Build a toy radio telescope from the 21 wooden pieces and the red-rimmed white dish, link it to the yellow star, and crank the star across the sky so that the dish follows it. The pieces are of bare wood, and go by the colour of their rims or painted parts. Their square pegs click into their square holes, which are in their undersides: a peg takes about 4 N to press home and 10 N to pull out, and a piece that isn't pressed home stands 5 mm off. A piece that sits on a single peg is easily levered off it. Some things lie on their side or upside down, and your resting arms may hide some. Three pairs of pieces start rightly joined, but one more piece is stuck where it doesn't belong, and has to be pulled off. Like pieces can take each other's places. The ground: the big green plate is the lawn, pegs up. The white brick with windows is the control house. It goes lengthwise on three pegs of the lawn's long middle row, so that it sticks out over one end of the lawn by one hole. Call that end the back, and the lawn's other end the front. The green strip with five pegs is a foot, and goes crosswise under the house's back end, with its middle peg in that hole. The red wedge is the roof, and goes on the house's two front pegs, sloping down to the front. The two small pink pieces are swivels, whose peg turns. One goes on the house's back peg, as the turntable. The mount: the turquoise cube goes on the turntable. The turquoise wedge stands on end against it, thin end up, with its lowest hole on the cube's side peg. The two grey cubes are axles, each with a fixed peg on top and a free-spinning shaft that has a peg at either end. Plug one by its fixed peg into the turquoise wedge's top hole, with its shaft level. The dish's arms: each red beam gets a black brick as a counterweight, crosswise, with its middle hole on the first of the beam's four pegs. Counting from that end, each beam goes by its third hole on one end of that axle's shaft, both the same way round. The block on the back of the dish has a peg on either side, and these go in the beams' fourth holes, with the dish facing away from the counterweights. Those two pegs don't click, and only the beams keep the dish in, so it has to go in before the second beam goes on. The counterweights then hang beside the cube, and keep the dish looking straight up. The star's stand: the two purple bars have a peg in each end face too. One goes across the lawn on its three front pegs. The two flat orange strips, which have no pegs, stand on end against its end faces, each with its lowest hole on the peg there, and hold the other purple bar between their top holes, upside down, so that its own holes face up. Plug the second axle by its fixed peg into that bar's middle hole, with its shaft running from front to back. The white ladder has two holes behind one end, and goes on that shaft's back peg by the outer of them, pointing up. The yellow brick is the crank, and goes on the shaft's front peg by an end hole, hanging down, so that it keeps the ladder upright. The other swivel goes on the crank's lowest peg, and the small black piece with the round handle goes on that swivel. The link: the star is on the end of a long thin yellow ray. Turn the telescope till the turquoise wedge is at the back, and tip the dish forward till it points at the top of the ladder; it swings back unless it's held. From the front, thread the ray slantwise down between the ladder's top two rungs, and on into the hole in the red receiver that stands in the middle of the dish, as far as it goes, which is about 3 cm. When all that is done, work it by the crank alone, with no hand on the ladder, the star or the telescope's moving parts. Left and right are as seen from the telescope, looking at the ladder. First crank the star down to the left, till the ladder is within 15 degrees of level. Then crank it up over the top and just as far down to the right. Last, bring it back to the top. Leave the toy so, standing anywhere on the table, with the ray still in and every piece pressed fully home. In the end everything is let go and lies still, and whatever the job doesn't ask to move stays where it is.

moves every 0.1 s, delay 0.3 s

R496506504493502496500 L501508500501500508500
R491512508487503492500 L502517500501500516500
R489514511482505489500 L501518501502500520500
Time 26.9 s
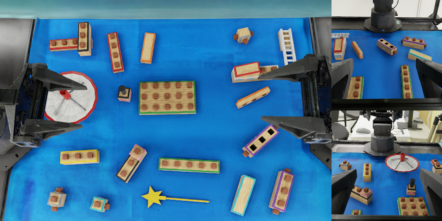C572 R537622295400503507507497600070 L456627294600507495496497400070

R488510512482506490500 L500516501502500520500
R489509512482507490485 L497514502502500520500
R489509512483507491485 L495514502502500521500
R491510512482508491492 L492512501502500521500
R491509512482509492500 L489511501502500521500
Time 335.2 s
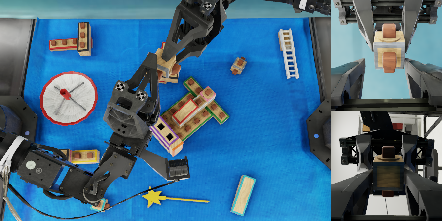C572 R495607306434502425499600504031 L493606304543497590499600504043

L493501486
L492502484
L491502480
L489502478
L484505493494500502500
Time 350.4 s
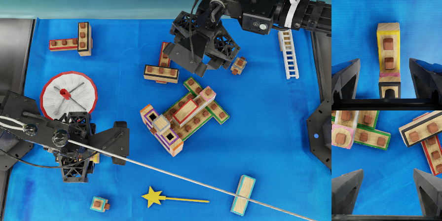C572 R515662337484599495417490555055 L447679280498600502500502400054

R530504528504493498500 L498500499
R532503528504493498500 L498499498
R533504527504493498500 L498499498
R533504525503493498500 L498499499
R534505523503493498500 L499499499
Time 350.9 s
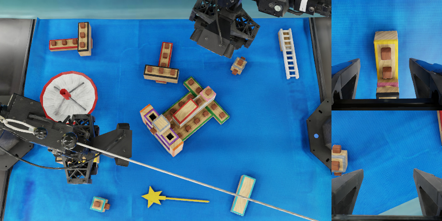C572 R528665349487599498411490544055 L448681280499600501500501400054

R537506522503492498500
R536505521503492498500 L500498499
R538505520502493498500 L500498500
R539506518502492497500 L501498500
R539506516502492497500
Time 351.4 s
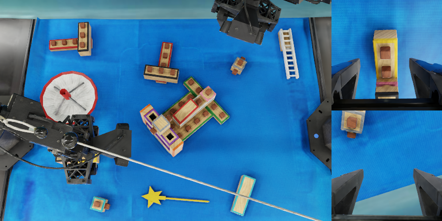C572 R544668360491600501405491530055 L448681280499600501500501400054

R539507514501492497500
R540507512501492496500
R540507511501492497500
R541508509501492497500
R542508507500491497500
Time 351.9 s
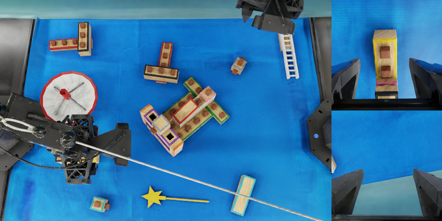C572 R561671367495600501402495517055 L448681280499600500501500400054

R541508506500491496500
R527505503500495497500
R522506501500496498500
R520507499499495498500
R522508500499495498500
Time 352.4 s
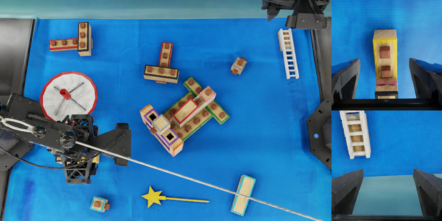C572 R576674370498600502400498505055 L448681280499600500501500400054

R520508500499496498500
R515506500500497498500
R510507499
R506508498
R505509498
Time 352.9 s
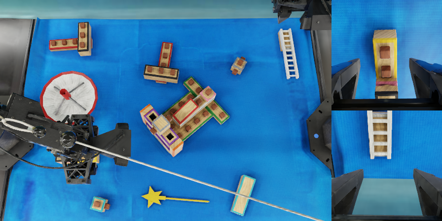C572 R583677370500600501400500499055 L448681280499600500501500400054

R504510499
R504512498
R504512498
R504509498
R504506498
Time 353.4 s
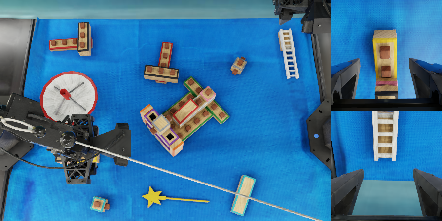C572 R583679370500600502400500499055 L448681280499600500501500400054

R503505497
R503505497
R503504498
R502502499
hold
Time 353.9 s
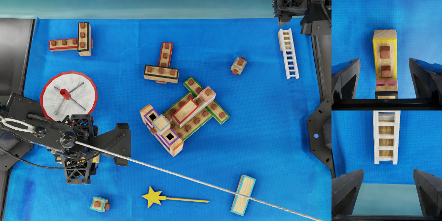C572 R584681370500600502400500499055 L448681280499600500501500400054

hold
hold
R500505499 L500505500
R499510500 L500510499
R498515500 L499515500500499500500
R498517500 L496521500
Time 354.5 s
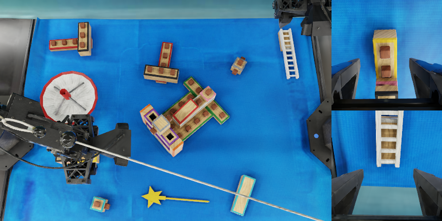C572 R584682369501600501400501499055 L448681280500600500501500400054

R498517500 L495522500
R498516500 L495521500
R497510500 L495515500
R497508500 L495513500
R497508500 L495513500
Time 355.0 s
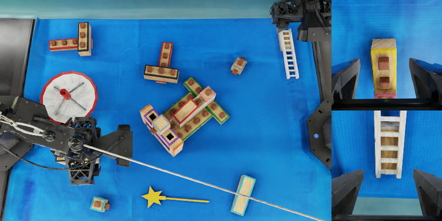C572 R584689369501600501400501499055 L449686279502600500501500400054

R498507499 L494513500
R497506499 L495512500
R497507499 L495512500
R497508499 L494513501
R497508500 L494513500
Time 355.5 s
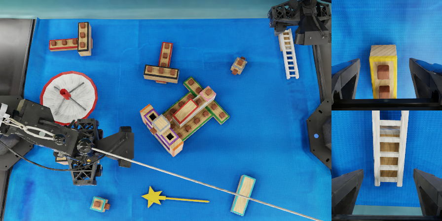C572 R584693369501600501400501499055 L449690279502600500501500400054

R497505499 L494510500
R497502499 L494508500
R497501499 L494506501
R497500499 L494506501
R497500499 L494506500
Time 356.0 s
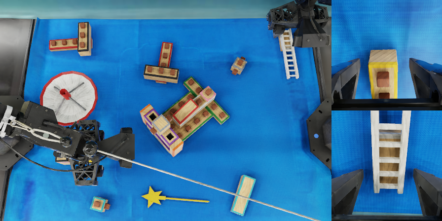C572 R584695370501600501400501499055 L449692279502600500501500400054

R497500499 L494505500
R497499499 L495504500
R498499500 L498502500
L499501500
L499501500
hold
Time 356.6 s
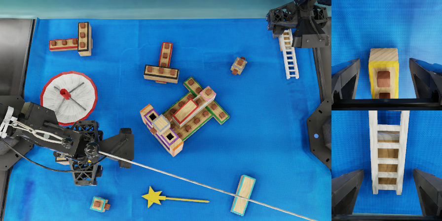C572 R584695369501600501400501498055 L448693280500600500502500400054

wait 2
R500500500499500501460 L500500500500499500460
R499500500499500501460 L500500500500499500460
R500500500500501500460 L500500500500500500460
R501500501500500500470 L500500500500500500470
R500500501500500500470 L500500500500500500470
R500500501500500500470 L500500500500500500470
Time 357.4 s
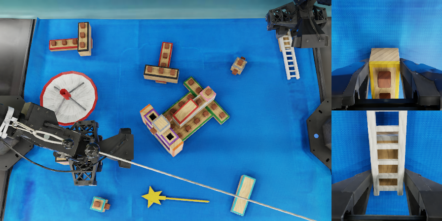C572 R583695369500600500400500499031 L448693280500600500502500400031

R500495501 L500494500
R500491501 L500488500
R499479502 L504474497499500498490
R497468502501501501490 L510462494498500495490
R488467494497503504490 L522462484495500489490
R479470485493505506490 L530467477492499485490
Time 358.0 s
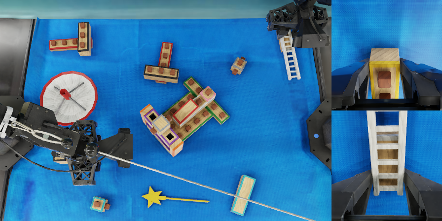C572 R584692368501600498400501499031 L446689280498600501502501400031

R476475483492505507490 L530473475492499485490
R471480479491504508490 L531473475492499485490
R468485477490505509490 L531473474491499484490
R469487477490505508490 L530474475491499485490
R468488476489505508490 L528473475491499485490
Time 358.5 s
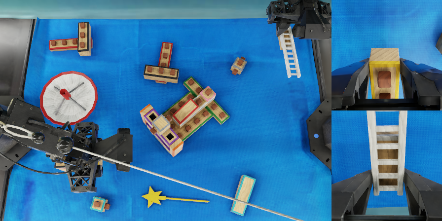C572 R576683361492599486400493506031 L455680271514599492502491400031

R466487475488505509490 L528472475491499485490
R468488477489504509490 L525473477491499486490
R468490475489504509490 L526471474490499485490
R467491474487505509490 L528470471489499484490
R474493479490504507490 L524472476491500487490
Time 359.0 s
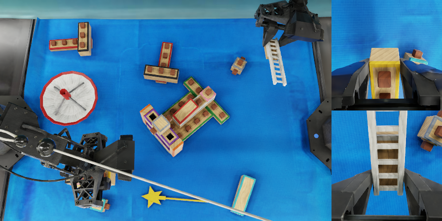C572 R564679351480594472402484514031 L463674263529594482501481402031

R476495478489504506490 L525472474489499486490
R475495476487505506490 L528472471488499484490
R480498479489503504490 L523476477490499486490
R479497478488504505490 L524478474490499485490
R475495475486505506490 L529479472488498482490
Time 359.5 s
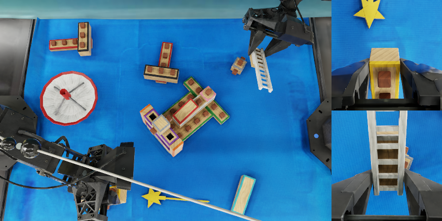C572 R552676341467585459406476524031 L472665251547583469498466406031

R471493469483506506490 L531482474488496481490
R468491466482506507490 L531484478489493481490
R476493474485505505490 L523488486493494486490
R476492475485505505490 L521491493495493486490
R473489473482506505490 L521494497496490485490
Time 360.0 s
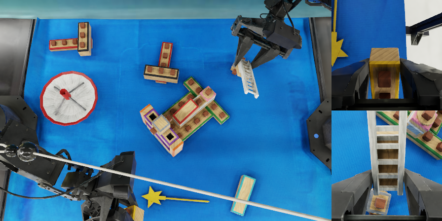C572 R541674332457573447410473535031 L482660242564566461494453412031

R478491477485505504490 L517495499497491488490
R479490478485505504490 L516497505498487488490
R478488477484506505490 L517498511499484486490
R474485474480507505490 L516500519502482486490
R472484473479507506490 L513501523505481486490
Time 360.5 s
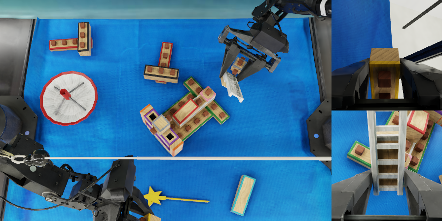C572 R530669323447556437416475548031 L490659241581549468497449414031

R471484474478507506490 L509502527507481488490
R472484476477507506490 L505502529508481489490
R472486478477507505490 L500502531510481490490
R473488480477508505490 L497502532511481491490
R474494483477509505490 L492501532513482492490
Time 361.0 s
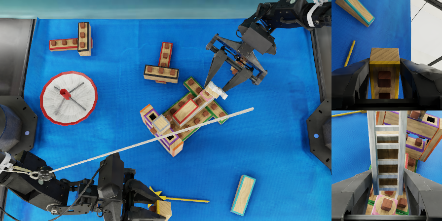C572 R518663313436531430424484563031 L494662251594534496512455411031

R474498485477509505490 L490501533514482493490
R474505486480509504490 L487500532514482495490
R475509487483509504490 L485499532515482495490
R478507486490506502490 L482498530515483496490
R481502485495503501490 L480497530516483497490
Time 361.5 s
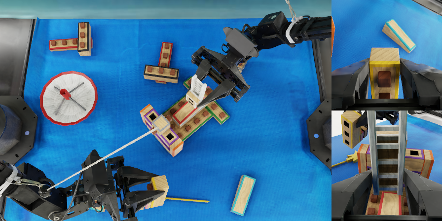C572 R506663306425505434434500575031 L490663264594522527533470411031

R488499490 L478496528517483497490
R494498495 L478495526516484498490
R496497500 L484495517511489499490
R497497502 L488495515510491499490
R498497501 L489495515510492499490
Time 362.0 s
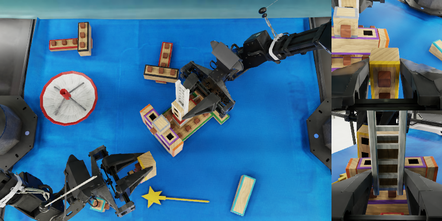C572 R501665302423500436436505577031 L482663276584510553554487417031

R498496501 L489495516510492500490
R498497501 L492495512508494500490
R499498500 L498497510505496500490
L503497508503498500490
L505497509
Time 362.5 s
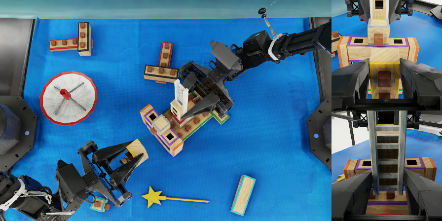C572 R501664302423500437437504577031 L478662281579503562562496422031

L507497509
L507497508
L507497507
L505497505
L504497503
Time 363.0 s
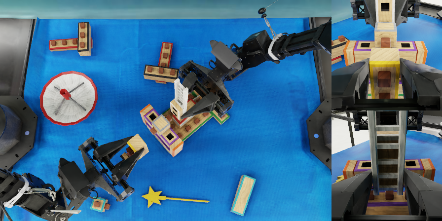C572 R500664302423499437437504577031 L479662284578502563563497422031

L503497502
L502496501
L502497501
L502496502
L502497501
L502497501
L501497500
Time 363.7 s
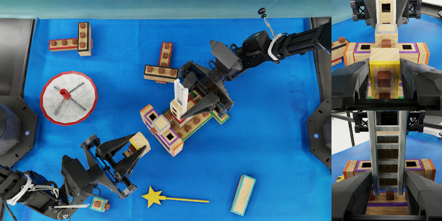C572 R500664302423499436437504577031 L480662285578502563563498422031

L501497500
L500498500
hold
R499499500
R498498499501500501490
R497498498
R496498498
R496499497
R496499498
R496499499
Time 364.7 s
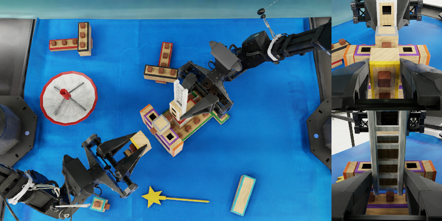C572 R500664301423499436436503577031 L481661285577501563563498423031

R497500500
R498500500
R498500500
R498500500
R498500500
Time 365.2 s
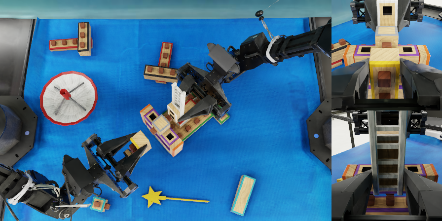C572 R499663300423499436436503577031 L481661285577501563563498423031

R498500499
R497500499
R498500499
hold
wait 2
R502500503
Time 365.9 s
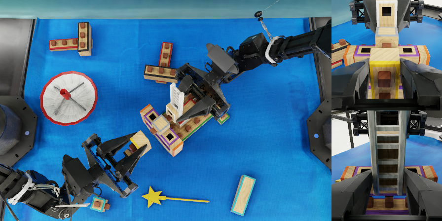C572 R498663300423499436436503577031 L481661285577501563563498423031

R506501505
R510501509
R512501512
R512502513
R510502508
R504501502
R500501497
R498501496
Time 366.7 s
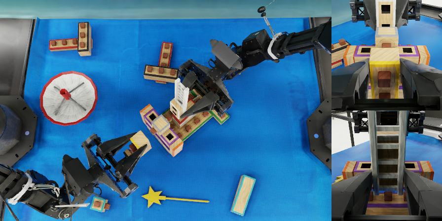C572 R501664303423499436436502577031 L481661285577501563563498423031

R497501495
R497501496
R497500497
hold
hold
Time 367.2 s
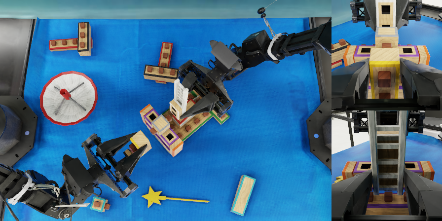C572 R500664302423499436436502577031 L481661285577501563563498423031

hold
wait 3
R500501500502500501490
R499502499504500502490
R499502499504500501490
R498501498
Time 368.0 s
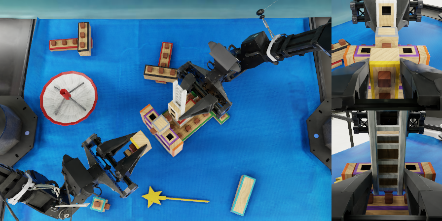C572 R499664301423499436436502577031 L481661285577501563563498423031

R498500498
R498499497
R499499497
R499499498
R499499499
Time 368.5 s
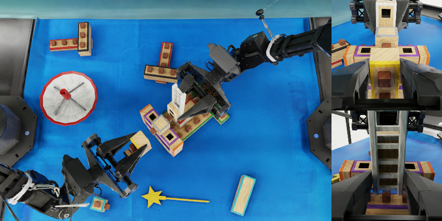C572 R499664301423501437437499577031 L481661285577501563563498423031

R499499498
R498499498
R498499498
R498499498
R498499498
R498500498
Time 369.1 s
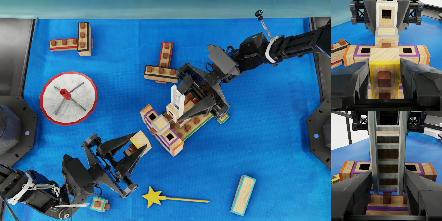C572 R498664300423501436436499577031 L481661285577501563563498423031

R499499499
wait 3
R503500502
R506500504
R510500507
R512499511500499501490
R513499512
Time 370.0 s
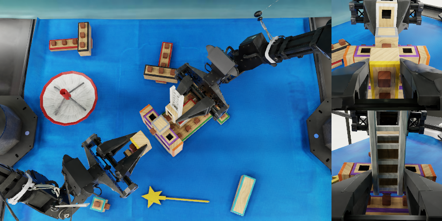C572 R498664300423501436436499577031 L481661285577501563563498423031

R511500509
R505500503
R501500499
R498500497
R497500495
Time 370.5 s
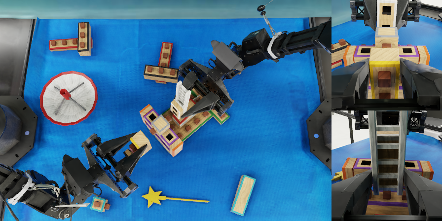C572 R501664303424500435435498576031 L481661285577501563563498423031

R497500495
R497500497
hold
hold
hold
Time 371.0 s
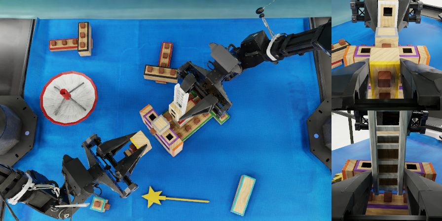C572 R499664301424500435435498576031 L481661285577501563563498423031

hold
R500500500502500501490
R499500499504500503490
R498500499503500503490
R498500498
R499500498
R499500498
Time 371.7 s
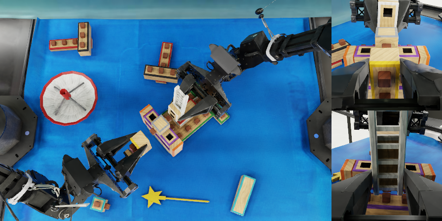C572 R499664301424500436436494576031 L481661285577501563563498423031

R499501498
R499501498
R498501498
R499501498
R499501499
R499502499
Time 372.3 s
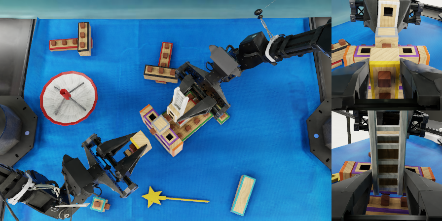C572 R498663300424500435435493576031 L481661285577501563563498423031

R498502498
R497502498501500499490
R498502498
R499501498
R500500497
R500500498
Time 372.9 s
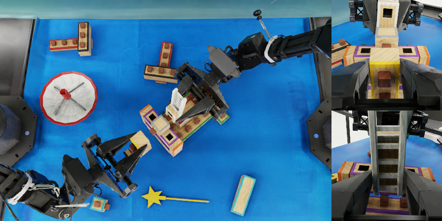C572 R497664300423501436436493576031 L481661285577501563563498423031

R500500498
R500500498
R500500498
R500500498
hold
R503500501
R507499504
R511499507
R513499511
R513498514499502501490
R510497513499503501490
R505497507
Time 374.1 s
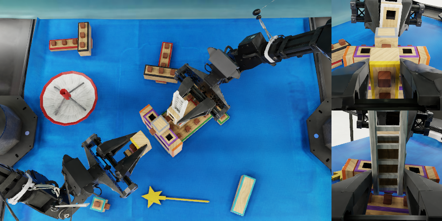C572 R500664300425502434434493575031 L481661285577501563563498423031

R501498503
R498498502
R497498500
R497498499
R498498500
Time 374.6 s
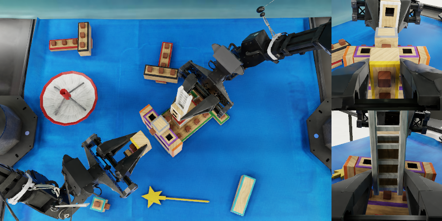C572 R500664301424501435435493576031 L481661285577501563563498423031

R499497503
R499497505
R500498505
R500497505
R500497505
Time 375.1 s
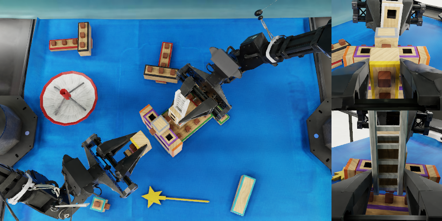C572 R499664300424501435435494576031 L481661285577501563563498423031

R500498505
R500498505
R500498504
R500498503
R500499502
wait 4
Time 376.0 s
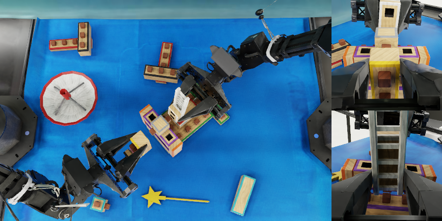C572 R499664300423501436436493576031 L481661285577501563563498423031

R500500499501500501490
R500500498502500502490
R499499498
R499500498
R498500498
R498500498
R498501497
R498502496
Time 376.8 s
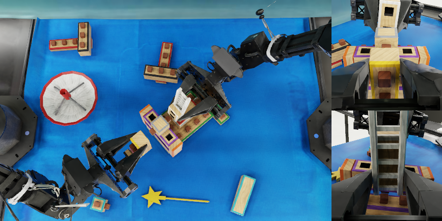C572 R499664301423500436436491577031 L481661285577501563563498423031

R498501496
R498502495
R498502495
R498502494
R498501495
R497501497
R498501498
R499501499
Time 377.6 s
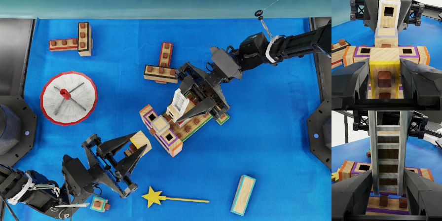C572 R498663300423500436436490576031 L481661285577501563563498423031

R499502499
R499502499
R499502499
R500502498
R500502498
R500502498
R500502498
R500502499
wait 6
R499500499
R499500498
R498500498
R498499498
R498500498
R498500498
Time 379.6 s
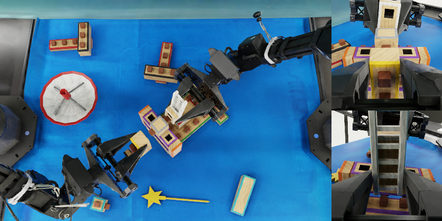C572 R497664299423500436436490576031 L481661285577501563563498423031

hold
hold
hold
hold
hold
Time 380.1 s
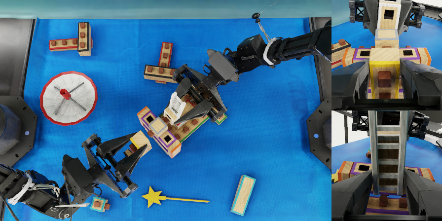C572 R496664299423500436436490576031 L481661285577501563563498423031

R503499503
R507499506
R511500509500499499490
R512500513
R512499516500500499490
R510498514
R505498508
R500497503
